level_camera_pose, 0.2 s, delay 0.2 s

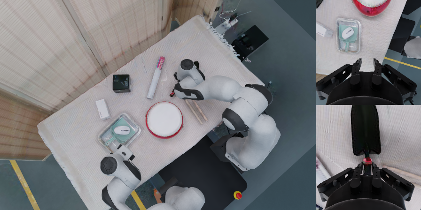R 159 1441 461, 1 100 0, 78 -1 -63, 28. L -191 1228 -48, 0 100 0, 78 0 -63, 40. Camera 1484, 0 98 21, 100 0 0
R540860365501600500578499437028 L452807238500600500578500437040

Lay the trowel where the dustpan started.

R539860365501600500578499437000
